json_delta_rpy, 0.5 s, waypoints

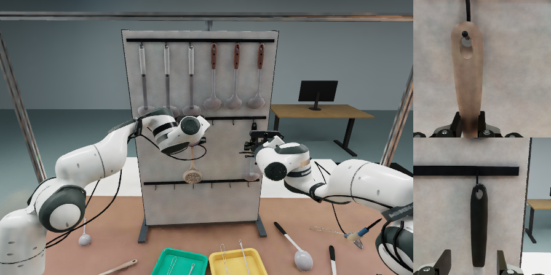R 615 -225 616, 99 -1 -12, -1 -100 0, 51. L 653 86 588, 82 6 -56, 8 -100 1, 20. Camera -394 -2 1057, 92 1 -38, 2 -100 0

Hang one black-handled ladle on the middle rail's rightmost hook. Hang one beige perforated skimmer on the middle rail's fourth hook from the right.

{"right": {"position": {"x": -0.3, "y": -0.1, "z": 0.0}}, "left": {"position": {"x": -2.8, "y": -0.9, "z": -6.8}, "rotation": {"roll": 0.0, "pitch": 0.5, "yaw": 0.0}, "grip": 0.55}}
